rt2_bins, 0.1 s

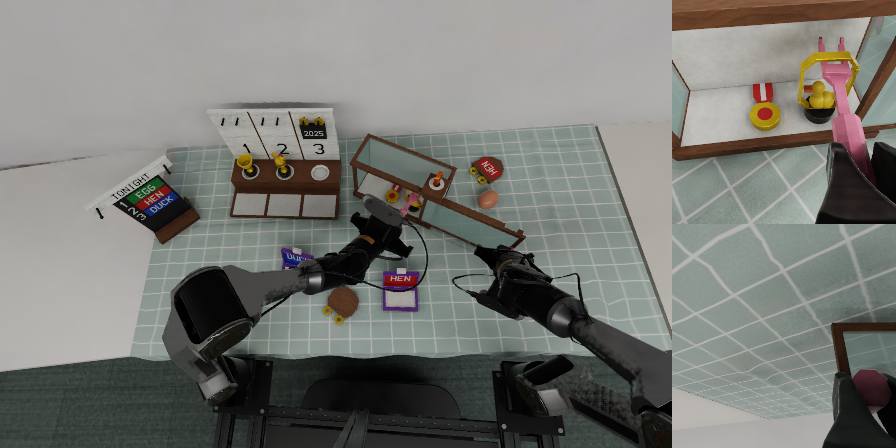R 245 -293 87, 50 -27 -82, 47 88 0, 20. L 328 -57 103, 66 -48 -57, -59 -81 0, 17. Camera 0 0 850, 39 10 -91, 2 -100 -9

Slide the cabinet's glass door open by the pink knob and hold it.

0 128 128 128 128 128 128 255 126 129 129 128 128 128 255
